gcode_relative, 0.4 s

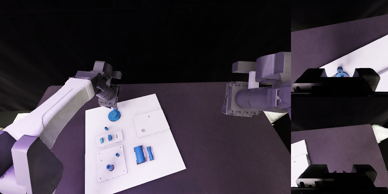R 362 -315 169, 56 -11 -82, -18 -98 1, 21. L 488 132 45, 36 -9 -93, -24 -97 0, 25. Camera 166 -20 565, 58 -2 -81, -7 -100 -3

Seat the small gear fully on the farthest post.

T1 G91 G1 X0.0 Y0.0 Z0.0 A0.0 B0.0 C0.0 S20.9
T2 G91 G1 X-49.4 Y-9.7 Z49.4 A0.0 B0.4 C0.3 S65.5
